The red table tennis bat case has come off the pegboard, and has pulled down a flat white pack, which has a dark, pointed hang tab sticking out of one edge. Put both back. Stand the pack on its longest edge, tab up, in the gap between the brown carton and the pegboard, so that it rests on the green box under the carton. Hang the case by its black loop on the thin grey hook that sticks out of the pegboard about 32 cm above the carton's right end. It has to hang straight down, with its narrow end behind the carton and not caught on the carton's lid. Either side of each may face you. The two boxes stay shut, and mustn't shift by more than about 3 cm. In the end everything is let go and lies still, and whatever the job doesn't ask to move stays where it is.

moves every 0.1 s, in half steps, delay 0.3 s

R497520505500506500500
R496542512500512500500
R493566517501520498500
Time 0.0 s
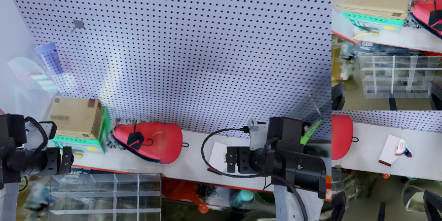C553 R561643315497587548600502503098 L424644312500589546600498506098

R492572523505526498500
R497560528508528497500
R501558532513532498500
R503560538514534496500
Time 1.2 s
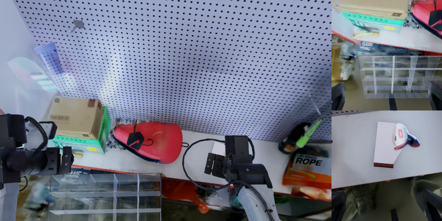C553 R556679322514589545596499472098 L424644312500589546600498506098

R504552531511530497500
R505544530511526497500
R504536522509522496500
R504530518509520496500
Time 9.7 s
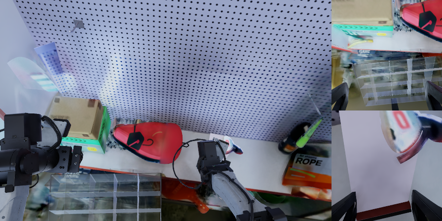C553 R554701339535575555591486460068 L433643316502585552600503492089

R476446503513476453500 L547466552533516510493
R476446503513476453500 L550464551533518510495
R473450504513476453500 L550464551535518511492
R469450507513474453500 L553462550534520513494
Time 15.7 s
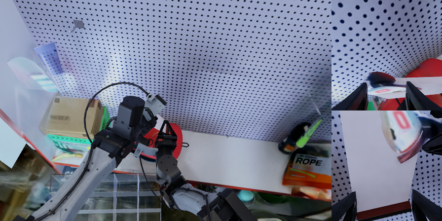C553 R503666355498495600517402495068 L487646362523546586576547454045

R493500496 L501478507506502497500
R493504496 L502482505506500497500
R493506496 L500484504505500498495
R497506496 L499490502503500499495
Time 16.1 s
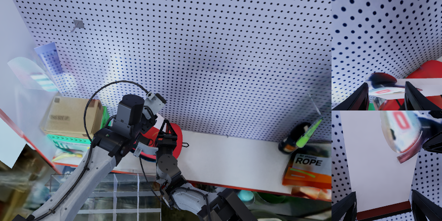C553 R503665355498494600518402494068 L488644363524545586576546454043

R509506500 L499506497497500501494
R517506502498506499500 L499516493495500502500
R517506502498506499500 L498518495494500503500
R515506501498506499500 L498518495494500503500
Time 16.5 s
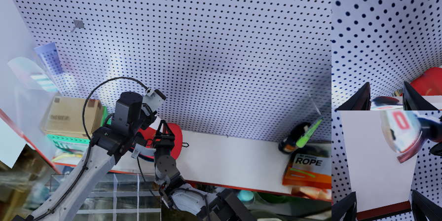C553 R500665354493493600518402495068 L488640365526541588577547456038

R511506501 L498516495494500503500
R509504500 L498516495495500502500
R506502501 L498514495495500502495
R506502501 L499510497497500501495
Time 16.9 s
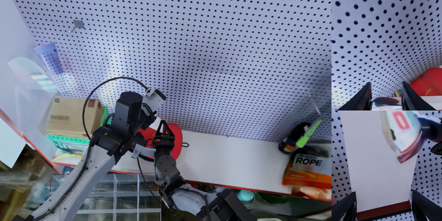C553 R500665354493494600518402495068 L488641365525541587577547456036

R504500500 L499510497497500501490
L499508497497500501490
L500508496497500501490
L499508497497500501490
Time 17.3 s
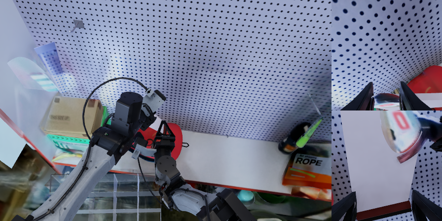C553 R501665354495494600517402495068 L488641364525542587577547456030

L499508497497500501490
L499506497497500501495
L500506496497500501495
L500506496497500501495
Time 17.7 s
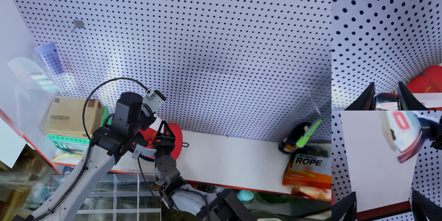C553 R501666354495494600517402495068 L488641364525542587577547456027

L499506497497500501505
L498504499
L499504497
L499504497
L499504497
L499504497
L499504497
L499504497
L498504499
L499504497
L499504497
L499504497
R502496501500500500524
R502496501500500500524
R500496500500500500514
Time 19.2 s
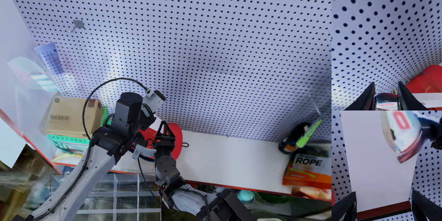C553 R501666354495495600517402496068 L488642364525542587577546456027

R496494500 L505478507509500496500
R496492500 L504478509511500497500
R496492500 L503478508511500497500
R503494477 L503478508511500497500
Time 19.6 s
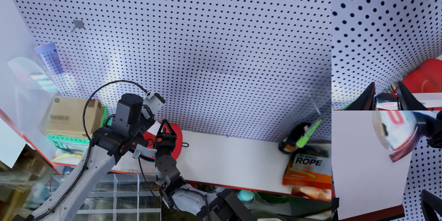C553 R502667354496496600516401496091 L487645363524547585576545453027

R511496454 L503478508509500496500
R530498434502498501500 L485470512508496497500
R546502425502500501500 L465464515507492499500
R539508439 L458464516507492499500
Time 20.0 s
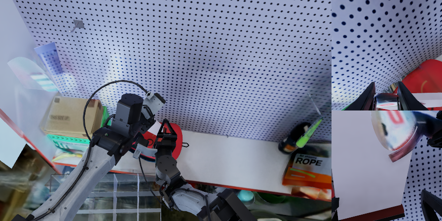C553 R503666353497496600516401496091 L488645363526546585576545452027

R550512461502506501500 L442454519507488499500
R562524481497508496500 L438444519507488499500
R579540487492510494500 L438430519508490497500
R588542492491512491500 L435430520508490497500
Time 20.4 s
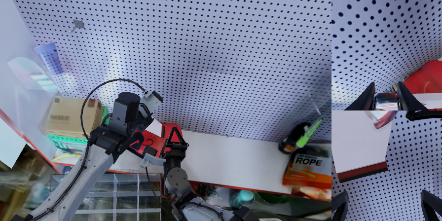C553 R511661343499491600520402491091 L483644365523547586577545455027

R582540491490508493500 L435440520506492497500
R573540493489504492500 L438452519504492497500
R544542494489500492500 L460466515
R541546495486498493500 L458472519501496498500
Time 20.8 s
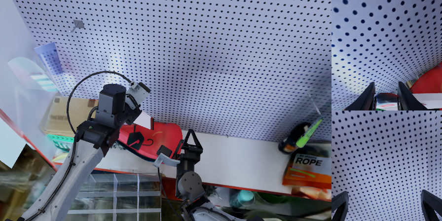C553 R527661342510489599519403487091 L472637368516544588580546462027

R547554496484500492500 L454478523501496498500
R565554493483502493500 L438478528501492498500
R546552495483500493500 L451478524503494499500
R540554496482496495500 L451478524504494497500
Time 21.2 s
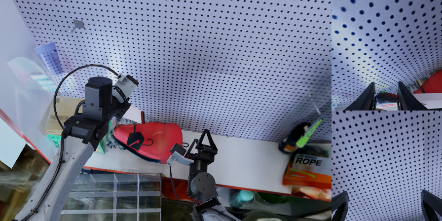C553 R538660342516487598518403485091 L464634370513544589581546465027

R546558499482498495500 L448480527504494497500
R562562499480500496500 L435480534504492497500
R542560497481498497500 L447482528505494498500
R538556497482496500500 L444482529505494498500
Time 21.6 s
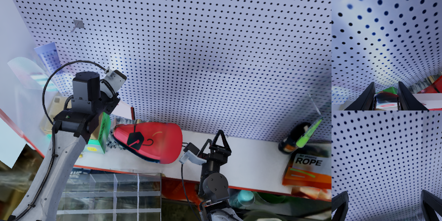C553 R550659342522486597516403482091 L454633374508545589583546469027

R542558497482496500500 L443482531505494498500
R557558498482500500500 L436480536505492498500
R551558497481500501500 L419482539505490498500
R531556501483496502500 L417484538505490498500
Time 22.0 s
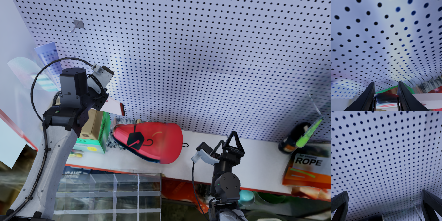C553 R561660341528487595514403482091 L444633378503545589585546474027

R517558502483492502500 L425484535504492497500
R503558504483492502500 L428486534504494497500
R494558503482490504500 L430486534504496497500
R486556504482490504500 L443488527503498499500
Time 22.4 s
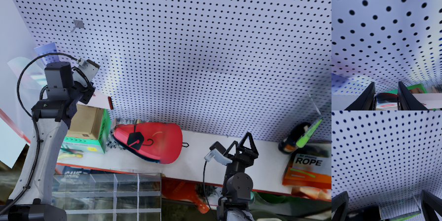C553 R572660340534486593513403481091 L429633383496545589587546481027

R485554503482490504500 L449490523503498499500
R486554504482492504500 L458490519
R486554504482492504500 L464488517505500498500
R489552503485494503500 L467488516
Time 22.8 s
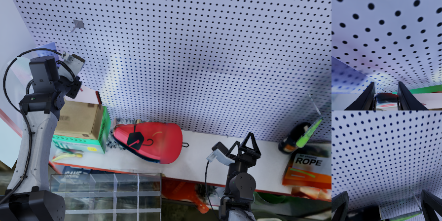C553 R573661341533487594513402482091 L418633388492545589588546485027

R493544501487496502500 L479488514
R496528500492498503500 L484484514
R498506499 L486484513
L483484511504502500500
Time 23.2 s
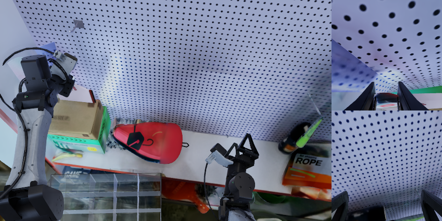C553 R572666341531493595514402488091 L412634389491545589588546486027

R500496500 L480488512
R500494500 L480490512503500499500
R503494499 L480490512
R500494500 L486490509
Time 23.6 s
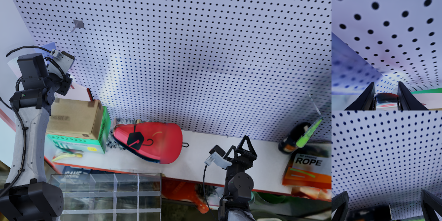C553 R572668341530495595515402490091 L410633390491544589588546486027

R500494500 L492490507
R500494500 L497490505
R500494500 L499488506
R500494500 L499488506
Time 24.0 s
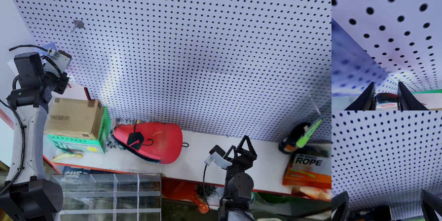C553 R572668341530495595515402490091 L408634391490545589588546486027

R500494500 L499488506
R500494500 L498490504
R500494500 L498494504
R500494500 L499496502
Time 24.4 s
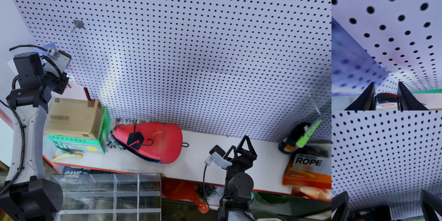C553 R572668341530495595515402490091 L408633392491545589588546486027

R500496500 L499496502
hold
hold
L502500513501498503500
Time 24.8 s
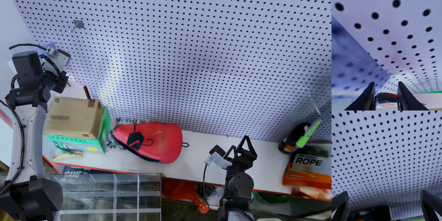C553 R572668341530495595515402490091 L408633392492544589588545486027

L503502524503498504500
L506508532502498505500
L506518535501498507500
L509530525499498506500
L512538515499498506500
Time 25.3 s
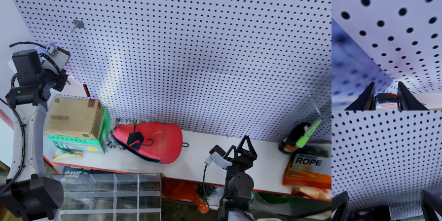C553 R572668341530494595515402489091 L407632395491542590588546487027

L509540509
L506534501
L506510497506498505500
L511492497511500506500
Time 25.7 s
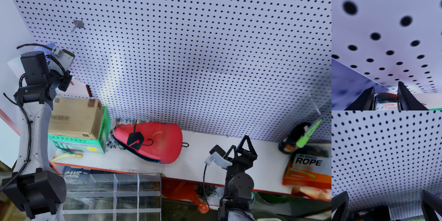C553 R572667341530494595515402489091 L407642398490546588587547485027

L513486498511502506500
L514488496511502506500
L514482496509502505500
L514486496509502505500
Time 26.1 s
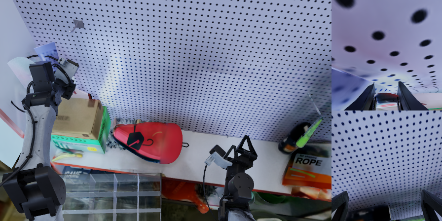C553 R572667341530494595515402489091 L407651398489549587587547485027

L515484497509502505500
L514488496507502504500
L516486495507502504500
L516484495507502504500
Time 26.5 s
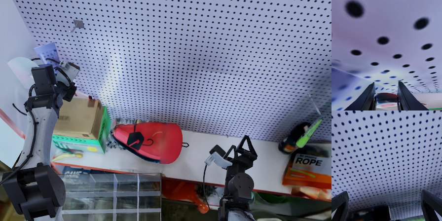C553 R572667341530494595515402489091 L406654398488549587587548485027

L516488495505502503500
L516488495
L516494495
L516500495
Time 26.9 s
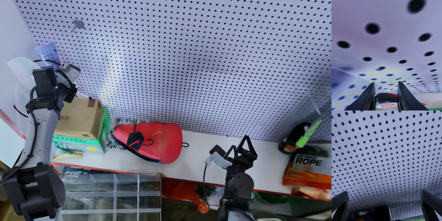C553 R572667341530494595515402489091 L406655398488548587586548485027

L516500495
L516500495
L516498495
L514498494
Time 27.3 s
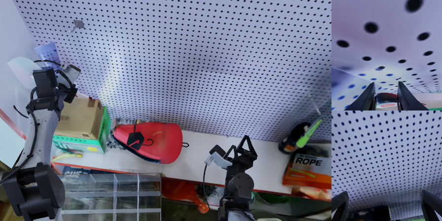C553 R572667341530494595515402489091 L406655398488547587586549486027

L516498495
L516500495
L514498496
L512500495
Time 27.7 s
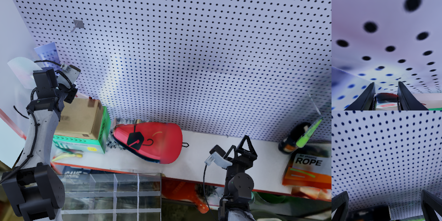C553 R572667341530494595515402489091 L407655398488547588586549486027

L509500496
L509500496
L506500497
L505500496
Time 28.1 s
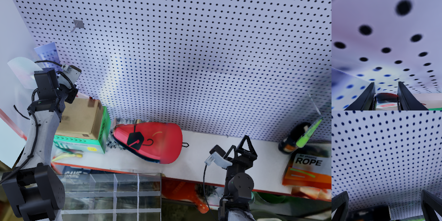C553 R572667341530494595515402489091 L407655398488546588586550486027

L505500496
L504500497
hold
hold
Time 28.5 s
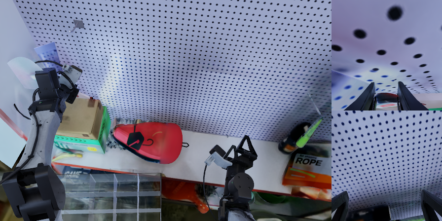C553 R572667341530494595515402489091 L408655398488546588586550486027

L496500498
L496500498
L496500498
L496500498
L496500498
L496500500
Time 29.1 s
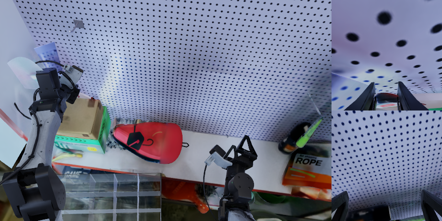C553 R572667341530494595515402489091 L409655398489546588586549485027

L496500500499500502520
L496500500499500502520
L496498500500498500513
L495494502
L496494503
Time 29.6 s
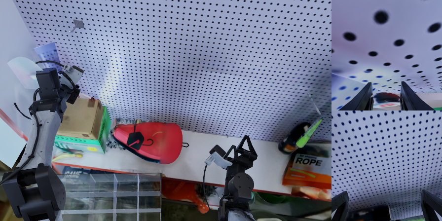C553 R572667341530494595515402489091 L409656398490547587586549484046

L496494503
L499484481
L501474460
L508464437502500501500
L513458428
L530468430499506502500
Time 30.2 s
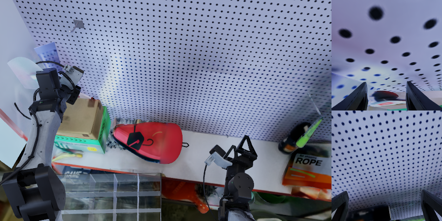C553 R572667341530494595515402489091 L410655396490548587586549483046

L545488436495512502500
L545510453490514502500
L561532462486520502500
L575542465483524502500
